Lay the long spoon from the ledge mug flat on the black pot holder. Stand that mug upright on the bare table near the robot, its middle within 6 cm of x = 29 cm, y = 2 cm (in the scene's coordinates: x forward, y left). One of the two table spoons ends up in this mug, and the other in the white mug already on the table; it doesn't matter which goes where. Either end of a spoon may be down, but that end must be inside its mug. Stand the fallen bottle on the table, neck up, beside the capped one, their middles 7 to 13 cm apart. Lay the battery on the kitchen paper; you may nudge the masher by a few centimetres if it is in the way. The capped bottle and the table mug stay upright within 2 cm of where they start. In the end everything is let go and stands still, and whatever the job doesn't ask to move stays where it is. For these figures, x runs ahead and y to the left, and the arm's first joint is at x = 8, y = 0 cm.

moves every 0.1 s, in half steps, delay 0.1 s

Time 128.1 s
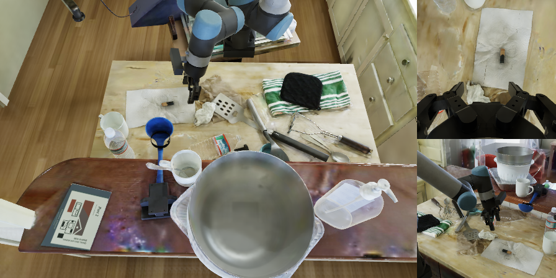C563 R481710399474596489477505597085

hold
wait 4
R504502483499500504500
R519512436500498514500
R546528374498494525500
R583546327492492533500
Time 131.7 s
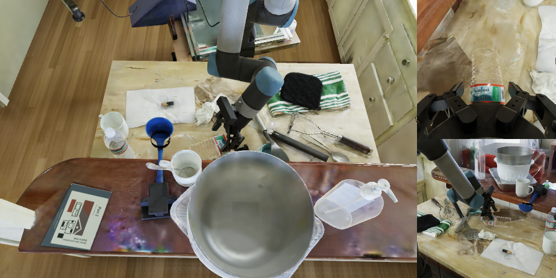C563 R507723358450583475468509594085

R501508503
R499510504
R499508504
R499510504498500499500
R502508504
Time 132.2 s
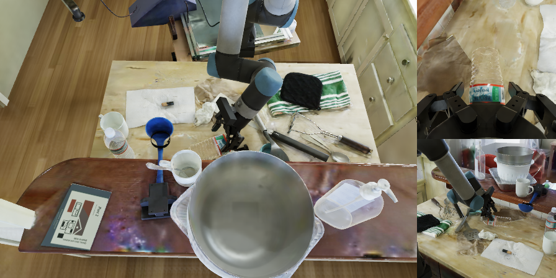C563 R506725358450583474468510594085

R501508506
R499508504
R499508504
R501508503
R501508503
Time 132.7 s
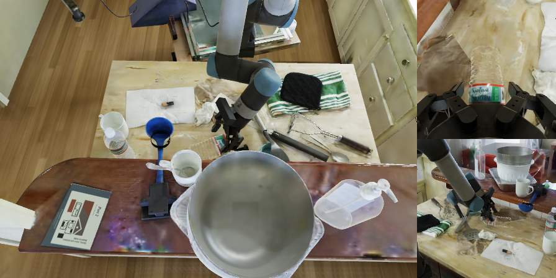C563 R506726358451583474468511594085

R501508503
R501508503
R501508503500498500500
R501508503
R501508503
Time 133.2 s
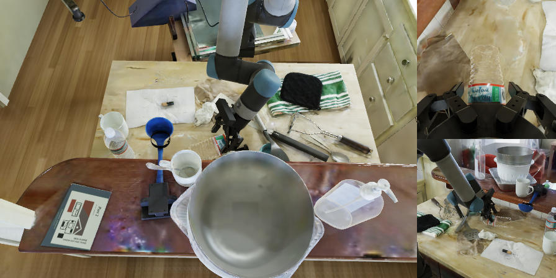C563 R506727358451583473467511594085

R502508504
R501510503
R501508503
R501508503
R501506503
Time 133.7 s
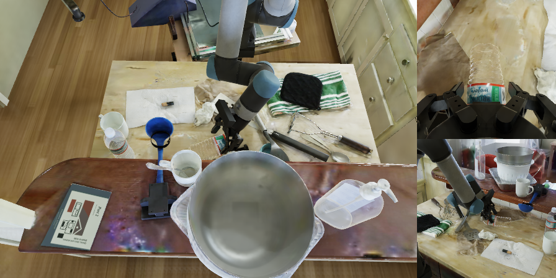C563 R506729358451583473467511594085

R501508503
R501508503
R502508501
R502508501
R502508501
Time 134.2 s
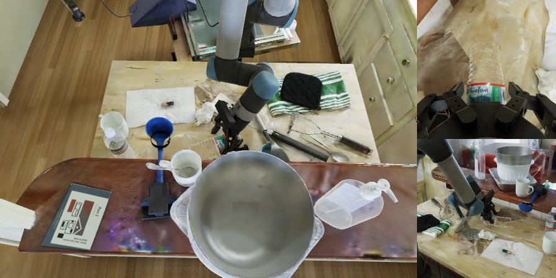C563 R506730358451583473467511594085

R501506503
R501506503
R502506501
R502508501
R502508501
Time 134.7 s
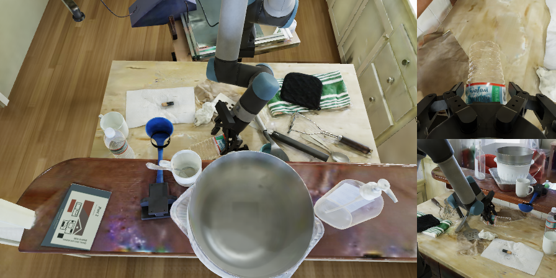C563 R506731358451583473467511594085

R502508501
R502506501
R502506501
R500506500
R500508500
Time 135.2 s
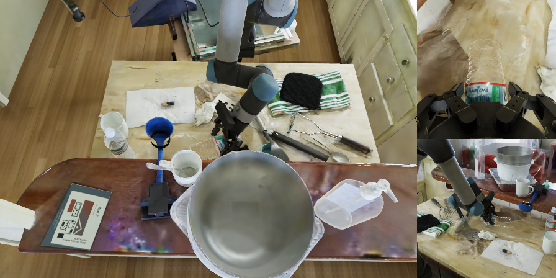C563 R506732358451583473467511594085

R500506500
R502506501
R502506501
R502506501
R502506501
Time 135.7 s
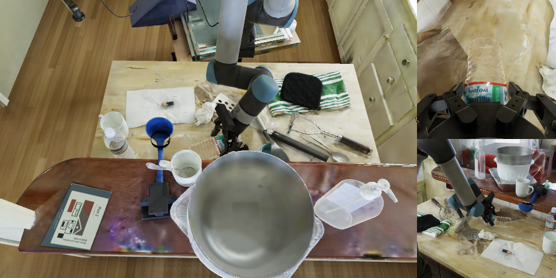C563 R506733358451583473467511594085

R502506501
R502506501
R500506500
R500506500
R502506501
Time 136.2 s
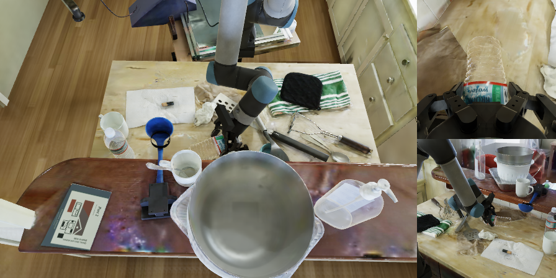C563 R506735358451583473467511594085

hold
hold
R502502501498500499460
R502502501498500499460
R502502501500500500460
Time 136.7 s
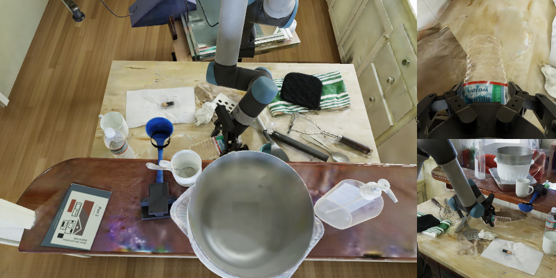C563 R506735357451583473467511594076

R502500501500500500460
R500500500500500500460
R500502500500500500460
hold
hold
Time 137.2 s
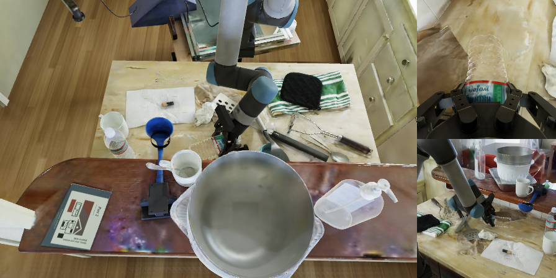C563 R506735357451583473467511594068

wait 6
R499488504499502497490
R497478508498504496490
R492452519492510490490
R485436529487514487490
R480430544482522480490
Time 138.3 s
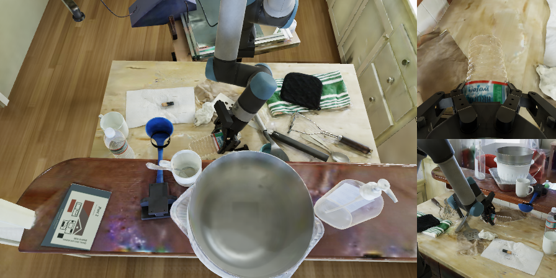C563 R505730359453584473471515594068

R480440551481526478490
R479448556479528474490
R479450556479528474490
R478452558476528474490
R478452558478530475490
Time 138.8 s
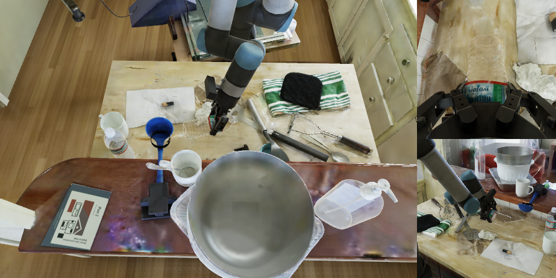C563 R501718371463587468494532595068

R479454556478528475490
R479454553480528477490
R484464542483522482490
R487472530487516487490
R495486514494506494490
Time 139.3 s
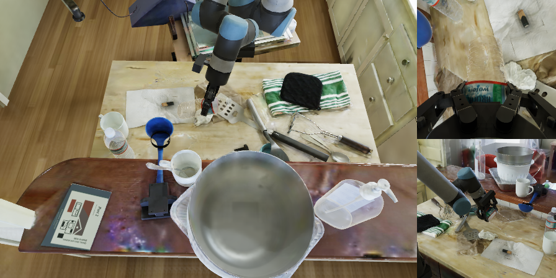C563 R496709383472588461521545587068

R498492506
hold
hold
hold
hold
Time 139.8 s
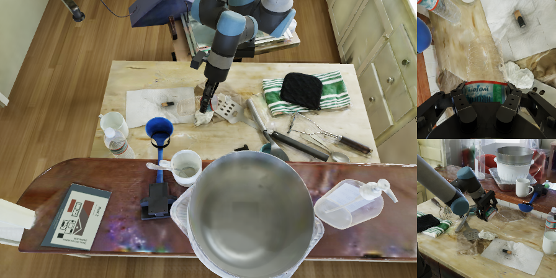C563 R496708384472588461522545586068

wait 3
R497500498497504498490
R486504493493510493490
R472508484486522486490
R457512478478532478490
R442512471471542471490
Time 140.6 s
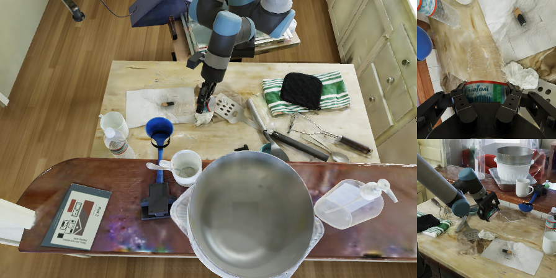C563 R493708382474587458532549581068

R426512470466548465490
R416510470463554458490
R406510475458558455490
R400508481458558452490
R394508489456558451490
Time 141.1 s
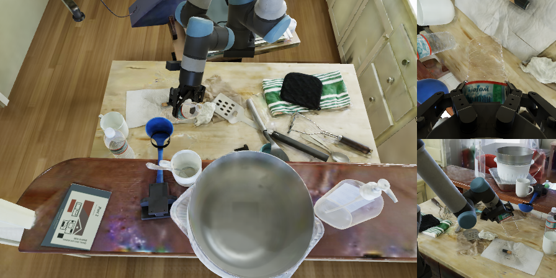C563 R476710376479580443573551545068

R394504496456554451490
R397502506458552452490
R405500513461546454490
R413500518463540458490
R423500521467534463490
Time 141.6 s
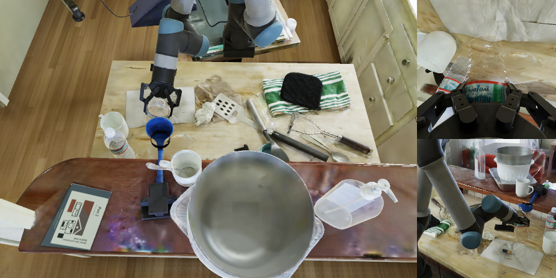C563 R453710376480565427597525496068

R438500521472528469490
R454500518480520477490
R472502513488512485490
R487502505494504494490
R494502501
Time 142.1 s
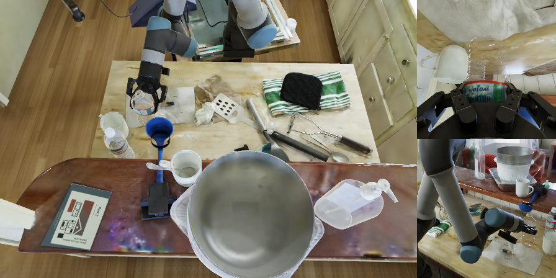C563 R442710380478556420597504476068

hold
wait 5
R500502493
R500504483
R500504476
R499506473
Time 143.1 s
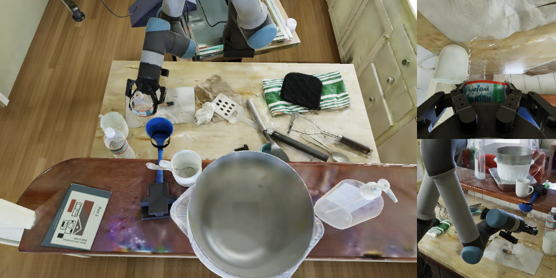C563 R441710379478555420597503476068

R502506472
R500506471
R502504472
R500504471
R502508472
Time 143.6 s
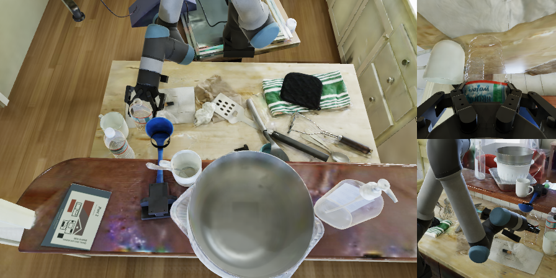C563 R441712373478555420597503476068

R502512472
R502514482
R502516489
R501510498500500500518
R501504498500500500518
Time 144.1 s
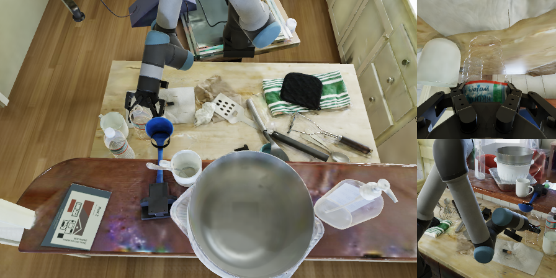C563 R441714368478555420597503476068

R501502498501500498518
R501500498501500498513
hold
hold
R503492509
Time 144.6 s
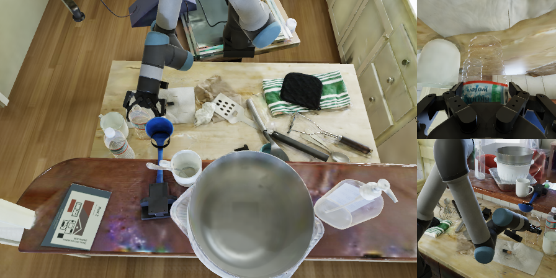C563 R441715368479556420597503476085

R507486519
R509476533
R512472539
R515458556
R520450567
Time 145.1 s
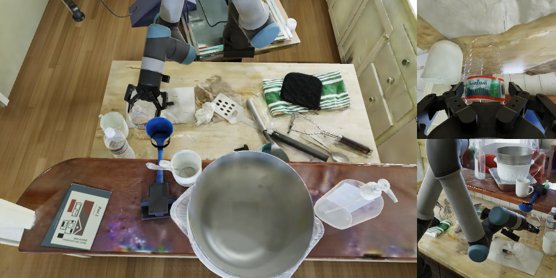C563 R443711374479556420597503476085

R522430556506488506500
R522418539511476512500
R519408518516466516460
R519410511518464517460
R517410504518464517460
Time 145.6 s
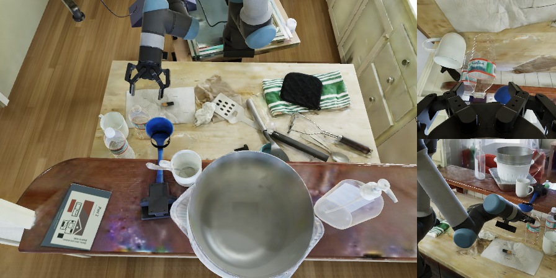C563 R448695384487561422599510491076

R517412504518462517470
R517414504516464516485
R518418502516466516495
R513438502511476512500
R509456501509482508500
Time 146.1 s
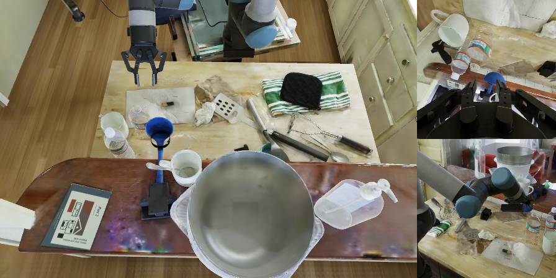C563 R451676385500570428596521520039

R504480501502492504500
R503488499
hold
hold
hold
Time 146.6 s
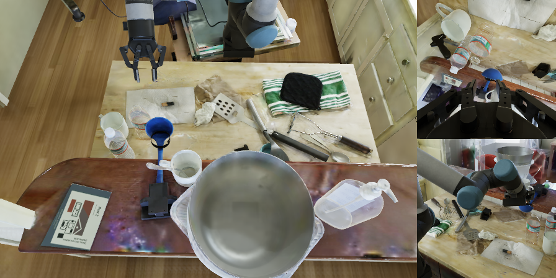C563 R452672385502571430594523525039

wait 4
R499500494503496502500
R498498482508488506500
R496496459515478510500
R499496437522466515500
R505496417528454519500
R515496399535444523500
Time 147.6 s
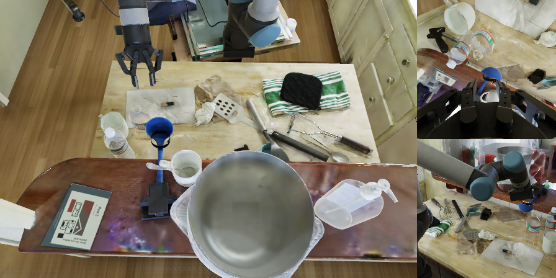C563 R452671377507578438587526542039

R528496386537436527500
R541496378539430528500
R557496377538424530500
R570494378538422530500
R583496384536422529500
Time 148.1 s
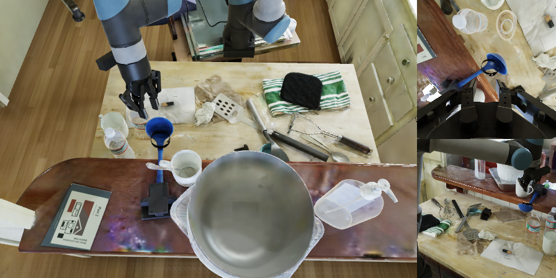C563 R461669351512594469546522586039

R588496395534426525500
R585496410529434522500
R575496428524444518500
R562500448519458515500
R540504466513472509500
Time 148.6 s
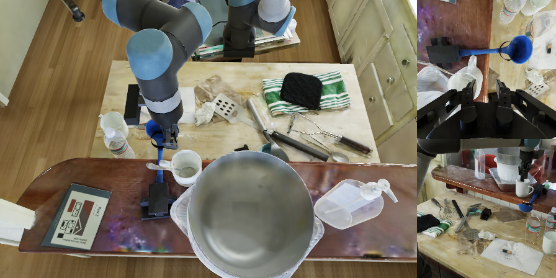C563 R479666331502600496493504600039

R517506485505488503500
R503506495
R501506498
R501504498
R500504500
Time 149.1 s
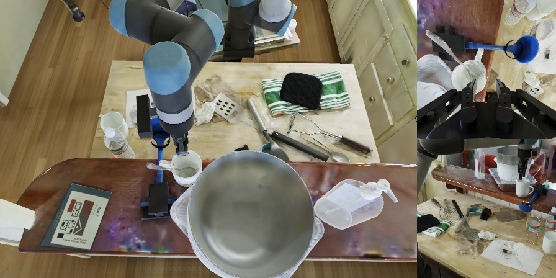C563 R483667328500600500485500599039

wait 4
R501510498502500501489
R501520498502500501489
R501528498500500500489
R501530498
R501530498
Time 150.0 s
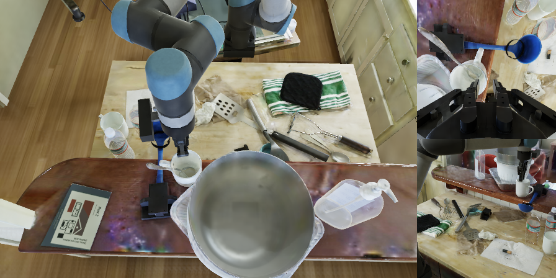C563 R483671327500600500485500599027

R501530498
R500532500
R500532500
R500530500
R502528501
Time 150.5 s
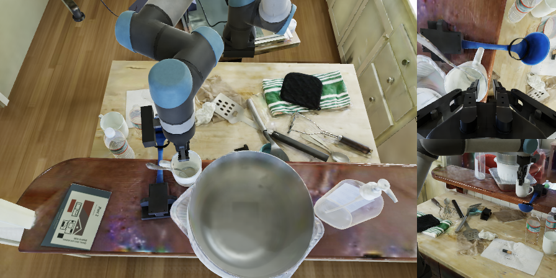C563 R483676327500600500485500599027

R502518501501500498473
R502510501501500498473
R500502500500500500475
R500502500500500500489
R500502500500500500494
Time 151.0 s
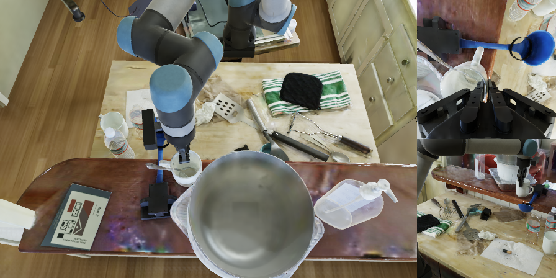C563 R483679327500600500485500599007

R500502500500500500494
R500502500500500500494
hold
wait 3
R502492501
R502482501
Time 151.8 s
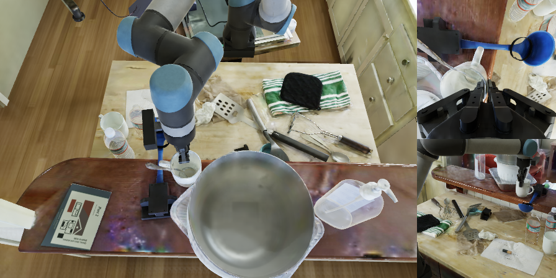C563 R483679327500600500485500599007

R505458513500492500494
R512438525500486500494
R523430549499474502494
R527432564499466502494
R529440568497464501494
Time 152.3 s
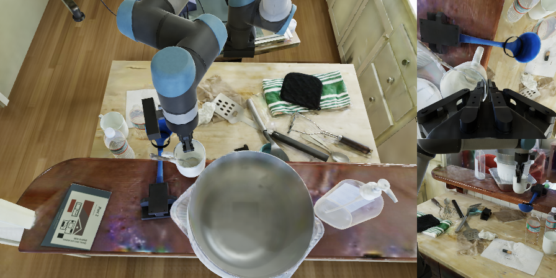C563 R486671333500600501474499597007

R526442561497466501494
R519458544497478501494
R512468529499484502494
R504482512499494502494
R501486506
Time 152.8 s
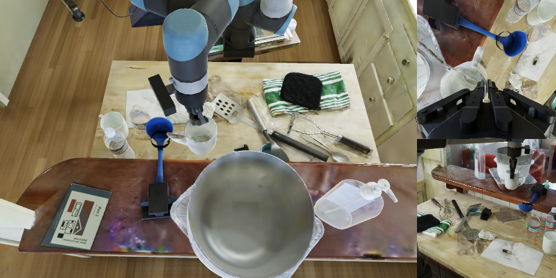C563 R491663344500600501456499590007

R499490502
R499490502
R500490500
R500492500
R500494500
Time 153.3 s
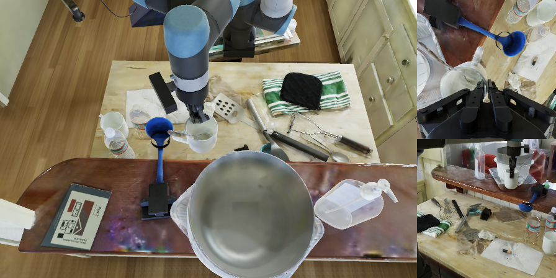C563 R491662344500600501455499589007

R500496500
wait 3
R499500504500498500494
R502500518500494500494
R506502541500486500494
R511508566500480500494
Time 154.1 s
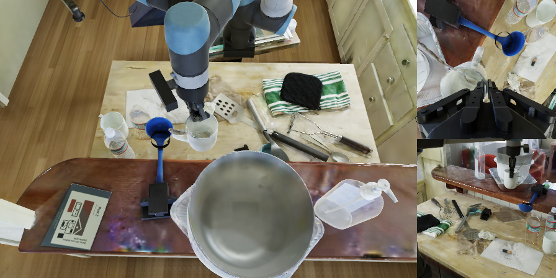C563 R491661346500600500453500588007

R516514588500474500494
R521520605500470500494
R529528621500464500494
R536538633500460500494
R543550640500458500494
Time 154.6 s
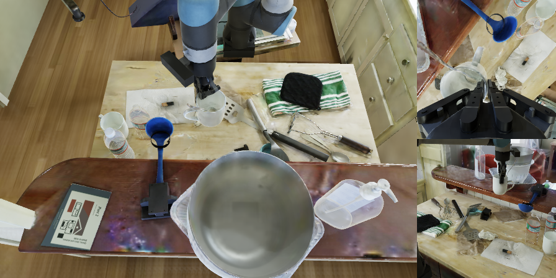C563 R496665368499600500434500575007

R549562646501456498494
R555574651501454498494
R559584648500454500494
R563594643500456500494
R564600635500456500494
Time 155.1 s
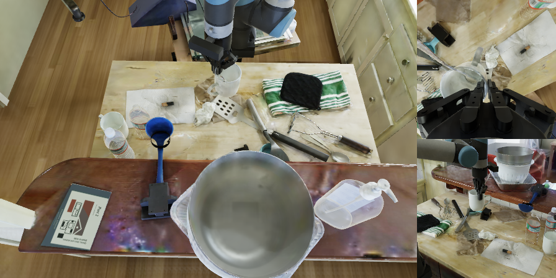C563 R509682405499600499410500544007

R563604625501458498494
R561602613500460500494
R556600600500466500494
R550590584500470500494
R540578566501476498494
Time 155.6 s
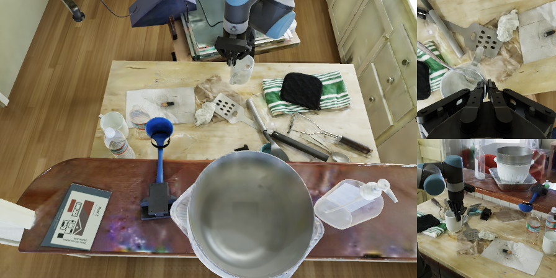C563 R521702428499600499402499518007

R531558547501482498494
R519538529501490498494
R510518514
R504508505
R502504501
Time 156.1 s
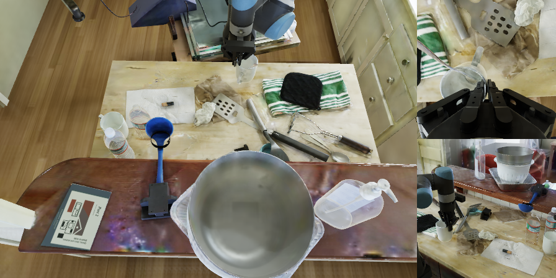C563 R526712436500600500400500507007

R502504501
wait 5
R500506500
R500512500
R500520500
R500522500
R500522500
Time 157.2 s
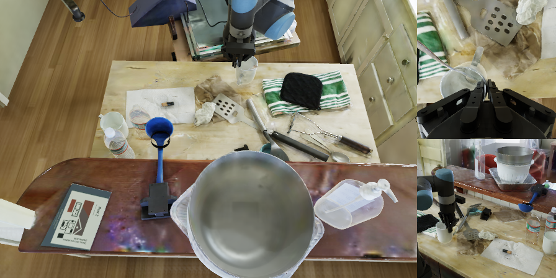C563 R526715436500600500400500508007

R500518500
R500514500
R500510500
R500506500500500500517
R500502500500500500517
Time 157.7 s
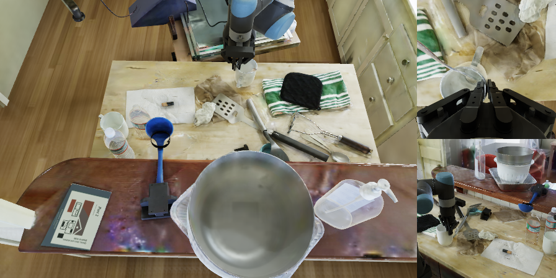C563 R526718436500600500400500508007

R500500500500500500517
R500500500500500500507
R500486500
R500472500
R507444497496494499507
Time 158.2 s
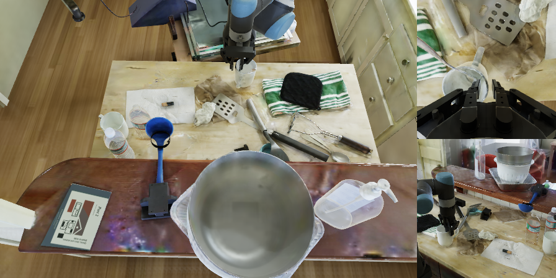C563 R526717436500600500400500508024

R511426495490490501507
R524432490481478499509
R532452485477470499500
R540468484472462498500
R540468484471464497500
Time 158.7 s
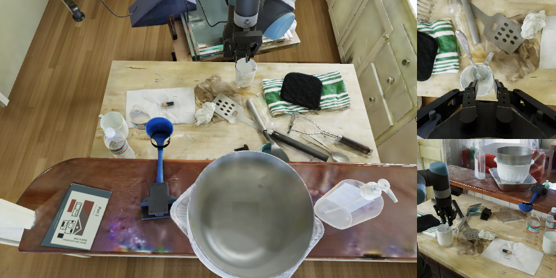C563 R531705434502599489400501493033

R533476486475470498500
R527482489481478499500
R513492495490488501500
R506496499
hold
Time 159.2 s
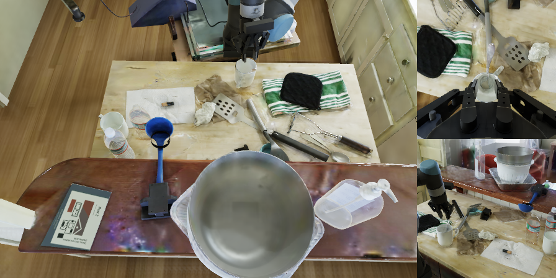C563 R537700431507596474403500474033

hold
hold
R502504494502502501495
R503506488502504501495
R503508481501504498495
R505510479501504498500
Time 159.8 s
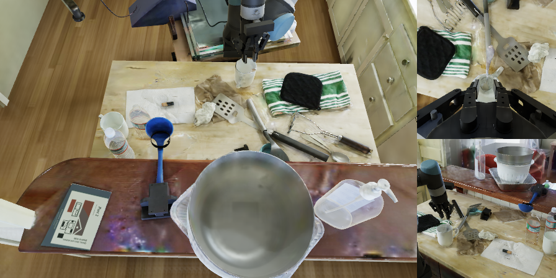C563 R537701430506597474403499476028

R504510476500504500500
R506510477500506500500
R504508476
R505508475
R504506476
